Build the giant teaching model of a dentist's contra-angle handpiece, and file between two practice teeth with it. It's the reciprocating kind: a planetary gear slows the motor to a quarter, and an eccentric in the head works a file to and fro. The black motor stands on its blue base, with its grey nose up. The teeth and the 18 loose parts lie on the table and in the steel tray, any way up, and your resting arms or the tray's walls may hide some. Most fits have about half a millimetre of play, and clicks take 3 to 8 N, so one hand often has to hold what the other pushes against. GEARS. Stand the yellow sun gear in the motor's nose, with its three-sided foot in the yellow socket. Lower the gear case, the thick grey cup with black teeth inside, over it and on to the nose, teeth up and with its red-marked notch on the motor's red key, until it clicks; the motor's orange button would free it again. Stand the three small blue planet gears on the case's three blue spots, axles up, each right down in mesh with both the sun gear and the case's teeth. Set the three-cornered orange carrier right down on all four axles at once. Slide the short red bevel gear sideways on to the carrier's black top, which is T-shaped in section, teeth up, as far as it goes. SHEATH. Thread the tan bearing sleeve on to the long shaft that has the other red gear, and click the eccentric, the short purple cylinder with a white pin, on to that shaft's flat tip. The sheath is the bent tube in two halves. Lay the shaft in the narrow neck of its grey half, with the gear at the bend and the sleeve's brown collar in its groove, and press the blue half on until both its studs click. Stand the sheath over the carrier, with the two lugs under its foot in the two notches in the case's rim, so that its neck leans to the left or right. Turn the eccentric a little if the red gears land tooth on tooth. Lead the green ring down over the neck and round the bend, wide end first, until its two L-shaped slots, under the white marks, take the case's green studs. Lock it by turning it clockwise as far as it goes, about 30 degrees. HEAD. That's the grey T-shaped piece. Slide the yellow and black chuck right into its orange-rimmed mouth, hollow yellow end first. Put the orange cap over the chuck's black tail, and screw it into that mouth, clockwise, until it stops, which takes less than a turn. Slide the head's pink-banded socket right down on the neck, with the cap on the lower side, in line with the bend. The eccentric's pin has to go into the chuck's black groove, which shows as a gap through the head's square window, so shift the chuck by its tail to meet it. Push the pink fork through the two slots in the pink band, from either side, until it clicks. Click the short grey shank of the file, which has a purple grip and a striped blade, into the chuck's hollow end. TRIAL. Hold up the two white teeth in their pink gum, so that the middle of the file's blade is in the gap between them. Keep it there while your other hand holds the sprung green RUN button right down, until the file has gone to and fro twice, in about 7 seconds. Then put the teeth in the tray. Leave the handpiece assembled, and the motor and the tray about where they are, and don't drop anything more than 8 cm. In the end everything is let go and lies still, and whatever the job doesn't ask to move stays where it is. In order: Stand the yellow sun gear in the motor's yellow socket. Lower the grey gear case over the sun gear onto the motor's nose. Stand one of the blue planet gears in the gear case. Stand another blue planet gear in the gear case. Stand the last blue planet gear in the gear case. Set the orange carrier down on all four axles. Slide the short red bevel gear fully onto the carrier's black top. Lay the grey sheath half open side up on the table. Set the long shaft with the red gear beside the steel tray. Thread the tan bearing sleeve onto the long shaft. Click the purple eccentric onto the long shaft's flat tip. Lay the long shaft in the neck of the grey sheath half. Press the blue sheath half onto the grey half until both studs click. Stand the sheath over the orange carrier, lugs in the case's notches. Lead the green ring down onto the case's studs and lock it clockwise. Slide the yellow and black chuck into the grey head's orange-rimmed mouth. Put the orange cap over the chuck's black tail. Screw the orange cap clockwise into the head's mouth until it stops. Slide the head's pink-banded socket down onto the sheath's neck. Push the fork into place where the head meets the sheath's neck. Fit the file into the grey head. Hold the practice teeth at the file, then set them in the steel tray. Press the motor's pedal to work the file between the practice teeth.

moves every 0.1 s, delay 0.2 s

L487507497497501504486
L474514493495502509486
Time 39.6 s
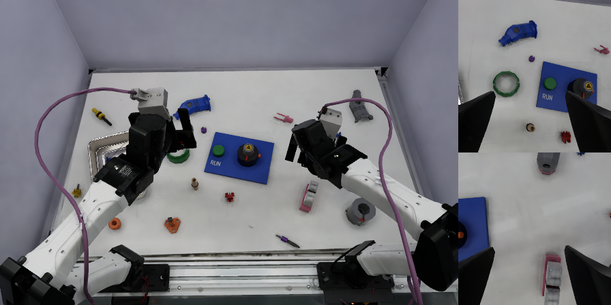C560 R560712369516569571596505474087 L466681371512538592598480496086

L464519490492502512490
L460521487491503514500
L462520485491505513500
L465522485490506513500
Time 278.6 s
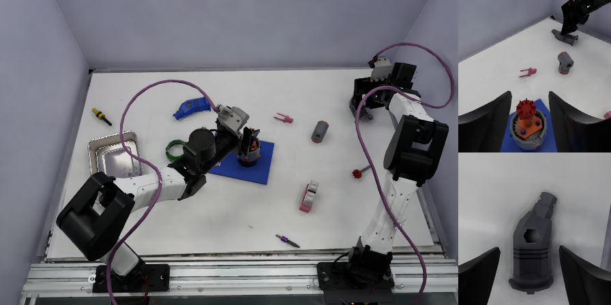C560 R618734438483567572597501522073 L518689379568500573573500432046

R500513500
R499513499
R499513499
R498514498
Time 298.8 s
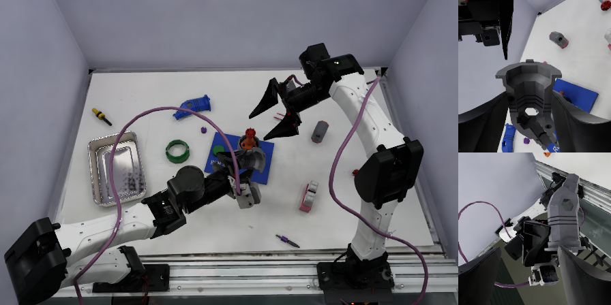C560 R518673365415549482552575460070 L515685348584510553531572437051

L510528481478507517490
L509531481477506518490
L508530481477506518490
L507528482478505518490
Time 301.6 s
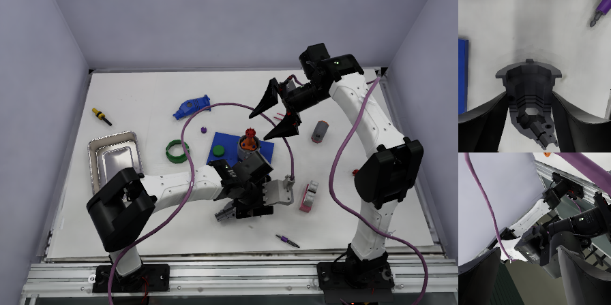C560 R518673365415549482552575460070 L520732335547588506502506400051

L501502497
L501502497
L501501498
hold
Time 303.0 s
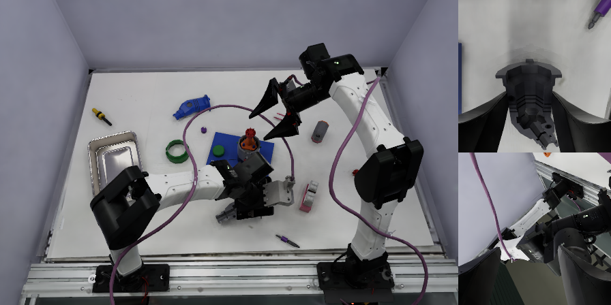C560 R518673365415549482552575460070 L520734335548588504502503400051

L499509500
L499509499
L499508499
L499507499
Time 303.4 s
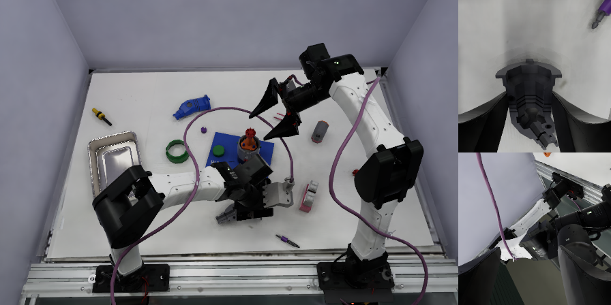C560 R518673365415549482552575460070 L520736335548588504502503400051

L499506499
L499504499
L498504499
L498504499
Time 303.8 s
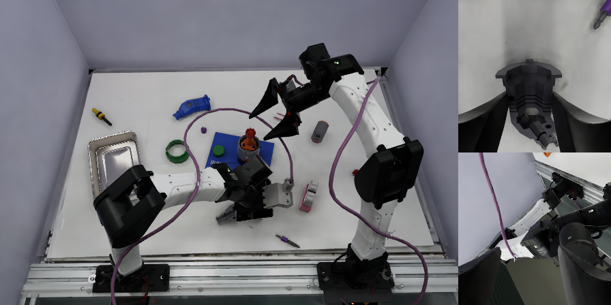C560 R518673365415549482552575460070 L520737335548588504502503400051

L498504499
L498503499
L499502499
L499502499
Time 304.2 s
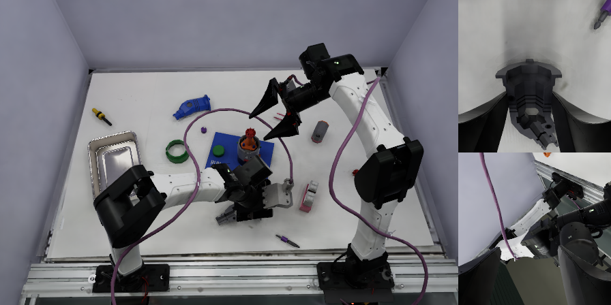C560 R518673365415549482552575460070 L520738335548588504502503400051

L499502499
L499502499
L498502499
L499502499
L498502499
L499502499
L498502500
L500502498
L500501498
L500501498500501500515
L500501499500500500515
L500501499500500500514
hold
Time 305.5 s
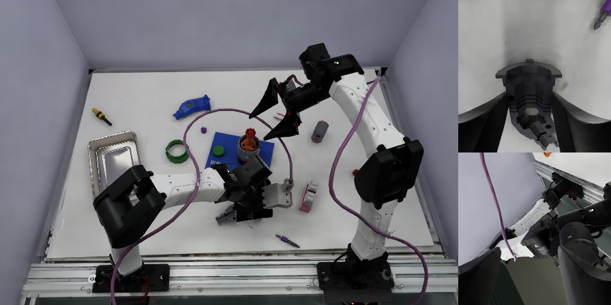C560 R518673365415549482552575460070 L520738335548588504502503400057

L502497501
L502497501
L502497500
L502497500
L502497501
L502491501
L501485501
L501475500
L501467500
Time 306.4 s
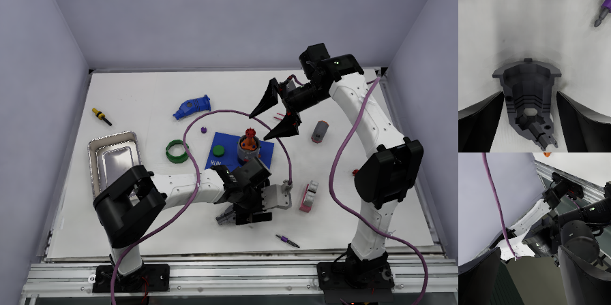C560 R518673365415549482552575460070 L520738335548588504502503400065

L500459500
L499453499
L498463498
L497475497
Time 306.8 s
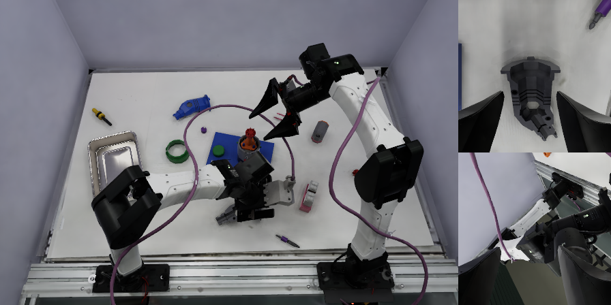C560 R518673365415549482552575460070 L520732335548588503502503400065

L495488496
L496492496
L498491498
L500490498
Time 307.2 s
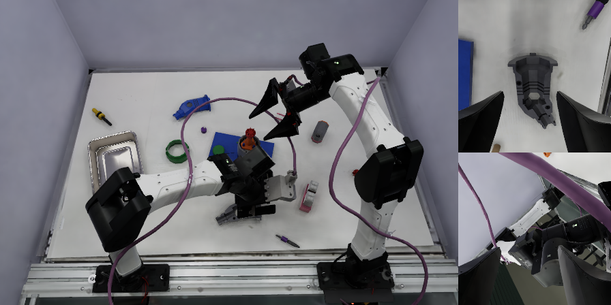C560 R518673365415549482552575460070 L520727335548588504502503400065

L501490499
L502490500
L502493500
L501497499
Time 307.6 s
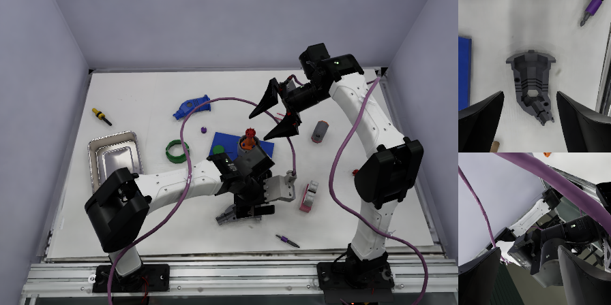C560 R518673365415549482552575460070 L520726335547588503502503400065

hold
L500502499
hold
hold
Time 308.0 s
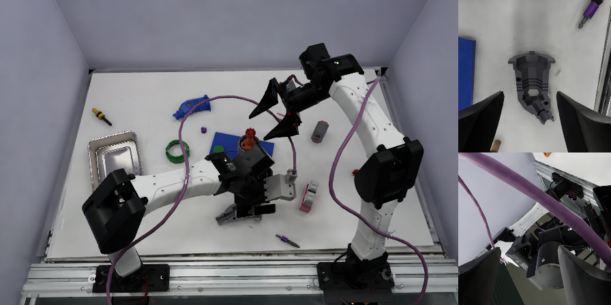C560 R518673365415549482552575460070 L520724335548587504502503400065

L500502501
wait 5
R513508500500504496516
R526517501500507492516
R536522501500510489511
R542519503504511488500
